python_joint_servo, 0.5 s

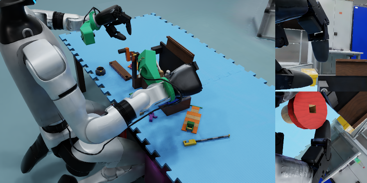R joints -10 -29 4 0 -20 11 -8, 374 -167 177, 51 59 -62, 82 -13 56, 48, tips 3 57 128, 0 114 121, -42 46 51. L joints -26 61 -39 -9 19 -5 29, 335 86 219, 47 -55 -69, -41 56 -72, 25, tips -5 -72 128, -6 -104 123, -46 -48 60. Camera -94 -681 655, 41 67 -62, 85 -53 0
right.servo_j([-0.177, -0.507, 0.068, -0.005, -0.355, 0.195, -0.140])
right.gripper.move(0.048)
right.move_thumb(0.003, 0.057, 0.128)
right.move_index(0.000, 0.114, 0.121)
right.move_middle(-0.042, 0.046, 0.051)
left.servo_j([-0.452, 1.068, -0.685, -0.157, 0.339, -0.080, 0.511])
left.gripper.move(0.025)
left.move_thumb(-0.005, -0.072, 0.128)
left.move_index(-0.006, -0.104, 0.123)
left.move_middle(-0.046, -0.048, 0.060)

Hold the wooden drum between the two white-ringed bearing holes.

right.servo_j([-0.237, -0.538, 0.147, -0.078, -0.510, 0.158, -0.220])
right.gripper.move(0.000)
left.servo_j([-0.480, 0.992, -0.607, -0.077, -0.031, -0.074, 0.354])
left.gripper.move(0.032)
left.move_index(-0.006, -0.103, 0.123)
